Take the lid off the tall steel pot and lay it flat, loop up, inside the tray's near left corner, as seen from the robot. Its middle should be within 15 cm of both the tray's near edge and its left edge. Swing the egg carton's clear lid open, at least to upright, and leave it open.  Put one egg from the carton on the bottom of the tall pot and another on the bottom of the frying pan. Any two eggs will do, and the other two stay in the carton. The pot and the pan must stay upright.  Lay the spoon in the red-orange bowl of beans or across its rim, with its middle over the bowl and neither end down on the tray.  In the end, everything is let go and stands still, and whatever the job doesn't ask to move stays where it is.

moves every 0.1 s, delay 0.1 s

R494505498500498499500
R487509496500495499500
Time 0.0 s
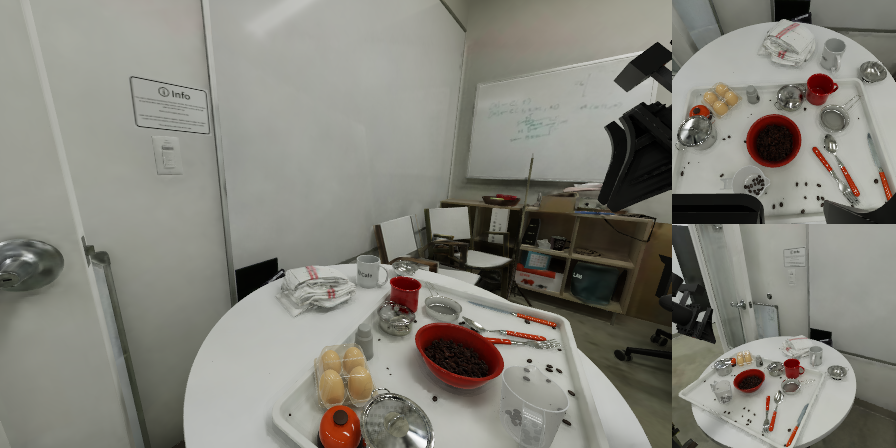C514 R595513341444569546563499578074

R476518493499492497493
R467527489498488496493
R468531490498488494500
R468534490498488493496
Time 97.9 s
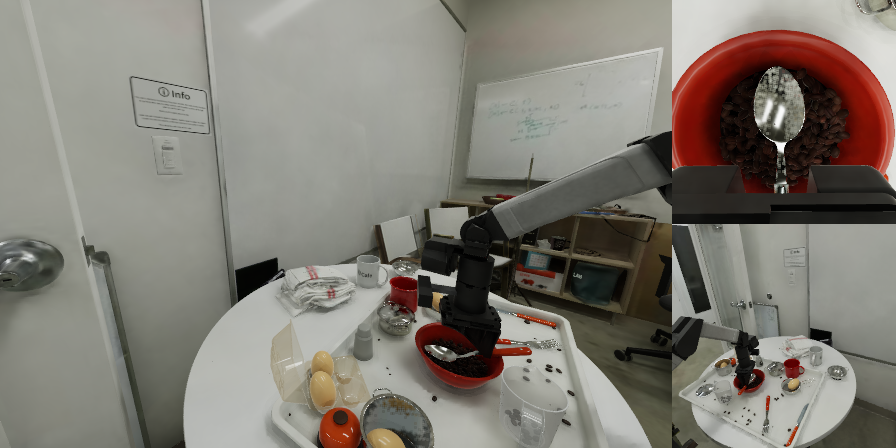C514 R573592357500600500529500596011

R498498501
R498498501
R498498501
R498498501
R498498501500500501520
R498498501500500501520
R498498501500500501519
R498498501
R498498501
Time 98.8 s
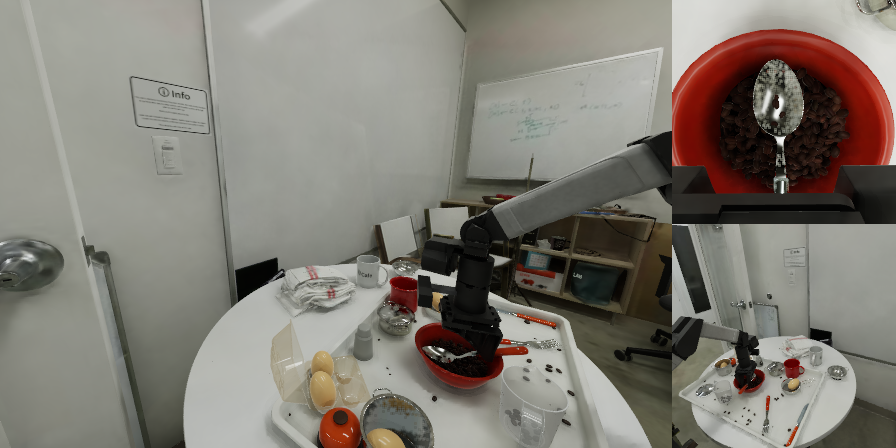C514 R573592357500600500529500596031

R498498501
R498498501
R498498501
R495488503501500503500
R493479505503500504500
R491464507504500506500
R490450508505500507500
R489434508506500509500
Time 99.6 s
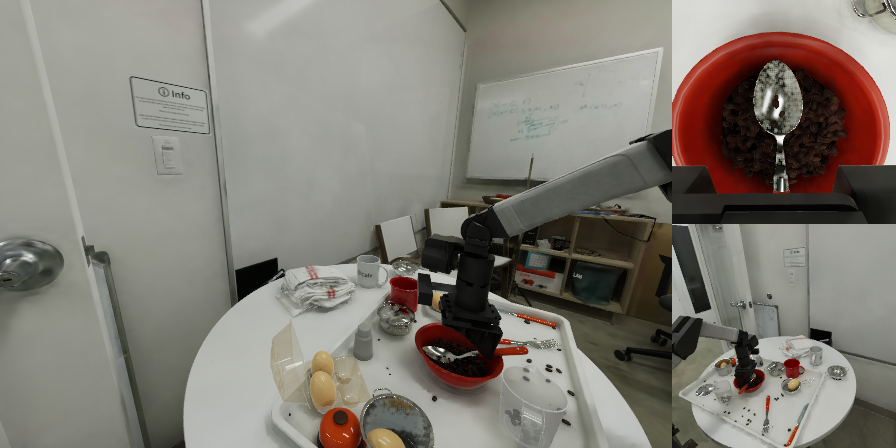C514 R572588358498600501529500596030

R489426508506500509500
R493427505507502511508
R496431503507503513508
R504443497506505514517
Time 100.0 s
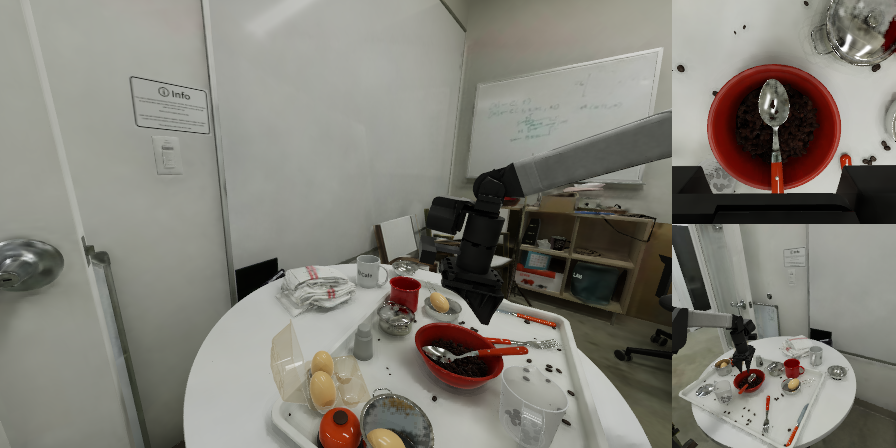C514 R569567360487599509530495595039

R509456494505507514511
R510475493503508514519
R506486495502509515510
R503498497501508513515
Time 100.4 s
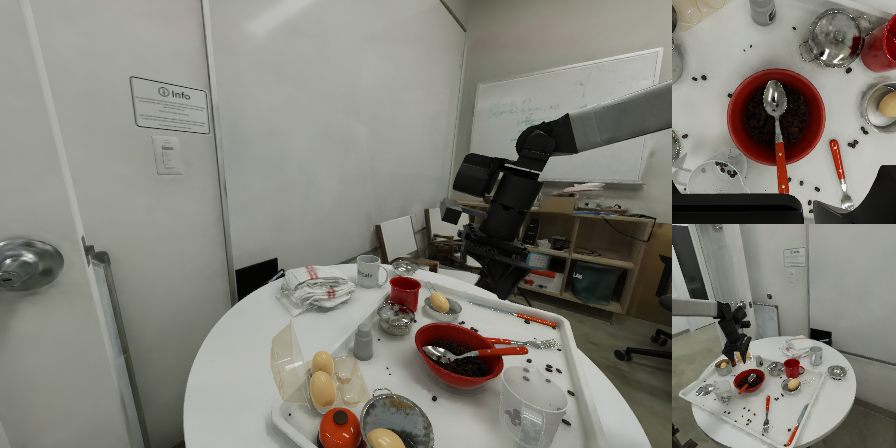C514 R573556356480597514535494593060

R501503501500507511506
R498503504500506510505
R497503505500505508500
R498502505500504507500
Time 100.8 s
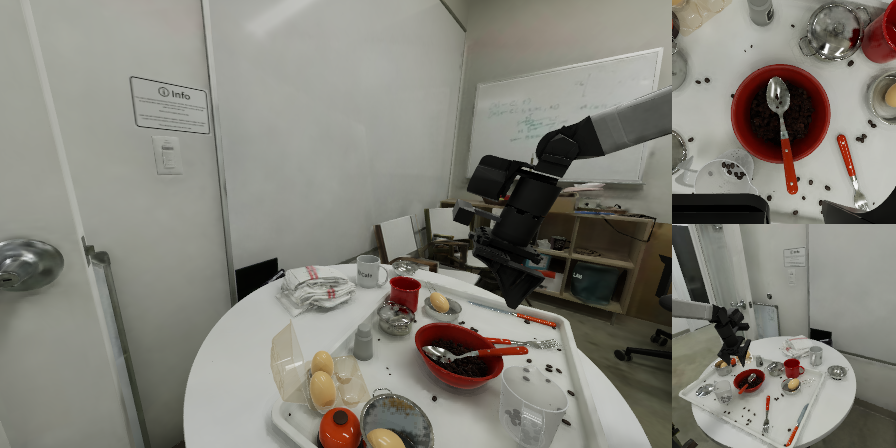C514 R575558354476596514541497591071

R498502504500503506505
R500503504500502505505
R501503503499502504500
R500501504499502504500
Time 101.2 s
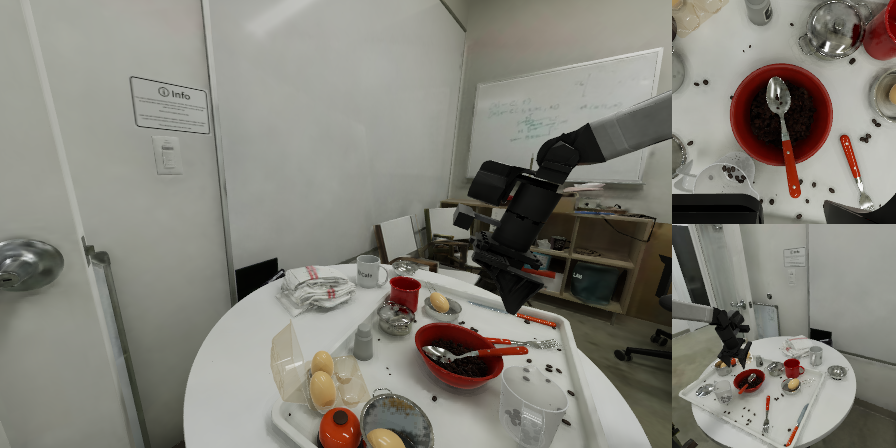C514 R575560353475596514542498591074

R500499504500502505500
R500499504500502504500
R500499504500501504500
R500497504500501504500
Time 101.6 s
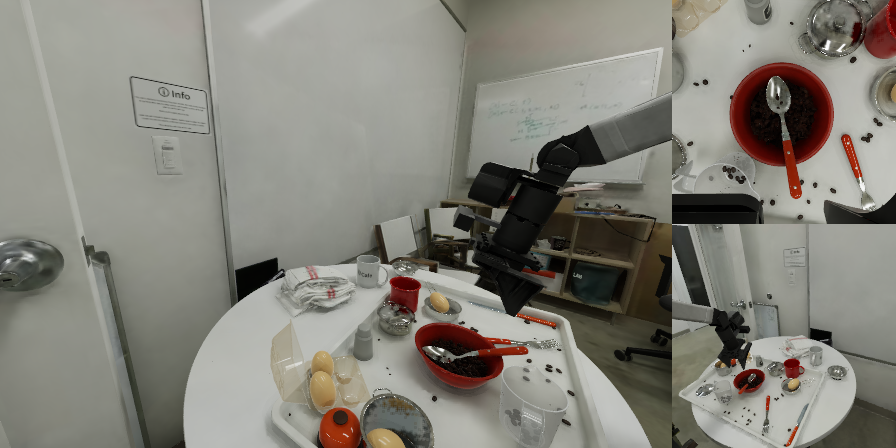C514 R575560353475596514543498590074

R500497504500501504500
R500497504500501504500
R499497503500501503500
R498497501
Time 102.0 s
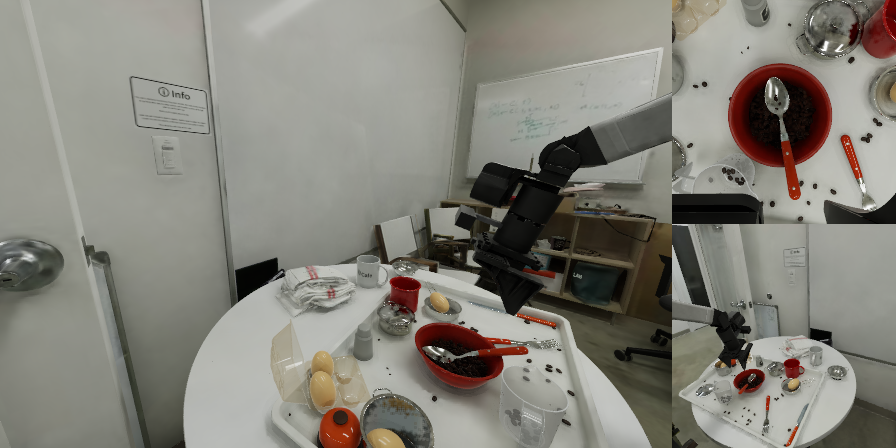C514 R576560354473595514544499590074

R498499500
hold
hold
hold
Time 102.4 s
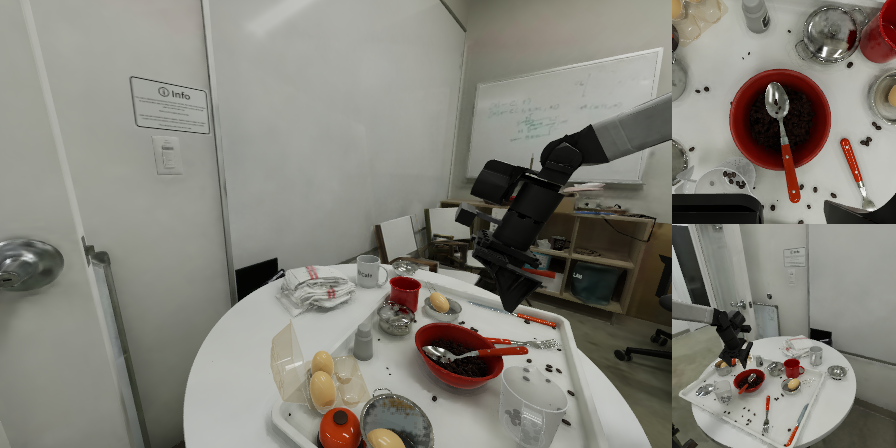C514 R575560355471595514544500590074

hold
hold
hold
hold
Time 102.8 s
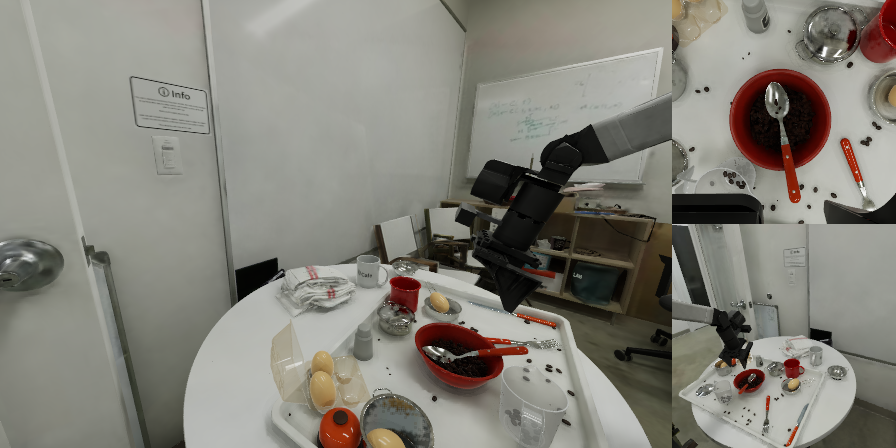C514 R575560355471595514544500590074

hold
hold
hold
hold
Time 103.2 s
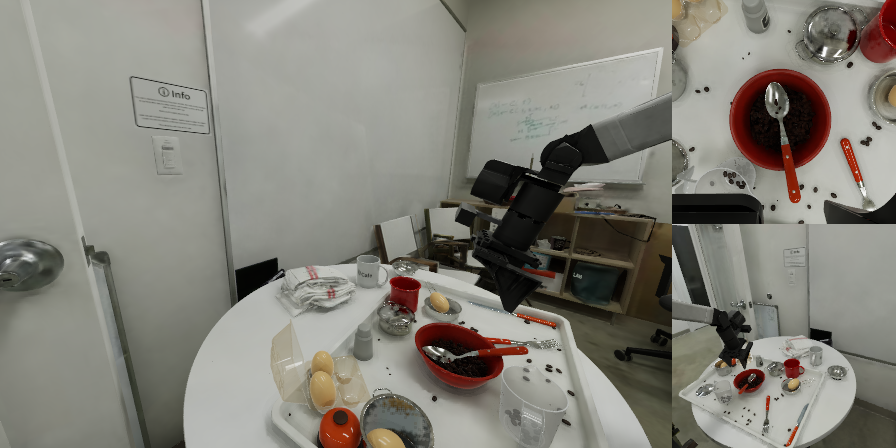C514 R575560355471595514544500590074

hold
hold
hold
hold
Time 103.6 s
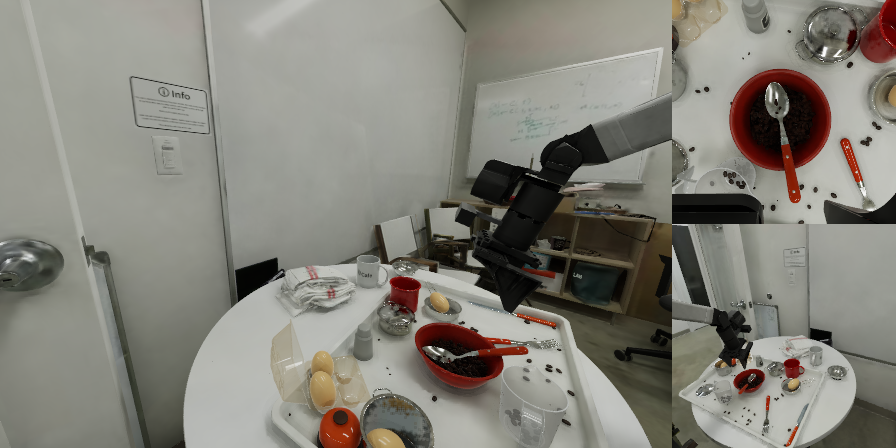C514 R575560355471595514544500590074

done
